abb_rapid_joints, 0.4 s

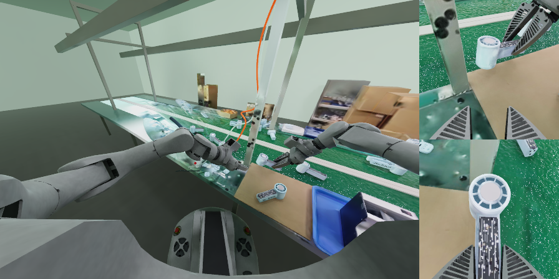R joints -59 -75 -27 -89 23 -25 62, 311 -381 64, 37 41 -84, 86 -49 14, 34. L joints 36 36 62 -118 -70 53 15, 253 -162 105, 38 -67 -63, -87 -49 0, 45. Base. Camera -238 24 557, 87 0 -50, 0 -100 1
T_ROB_R: MoveAbsJ [-59.3,-75.4,-27.0,-89.3,23.3,-24.8,61.8], vmax, fine, tool0;
T_ROB_R: g_MoveTo 33.6;
T_ROB_L: MoveAbsJ [35.7,36.1,61.9,-117.6,-70.4,53.4,14.7], vmax, fine, tool0;
T_ROB_L: g_MoveTo 44.9;
Set_base [0.0,0.0,0.0];

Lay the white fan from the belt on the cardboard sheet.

T_ROB_R: MoveAbsJ [-62.4,-77.7,-26.7,-88.7,23.4,-14.1,65.7], vmax, fine, tool0;
T_ROB_R: g_MoveTo 0.0;
T_ROB_L: MoveAbsJ [40.7,38.7,59.8,-116.1,-69.4,48.0,19.4], vmax, fine, tool0;
T_ROB_L: g_MoveTo 45.9;
Set_base [-0.1,0.0,0.0];
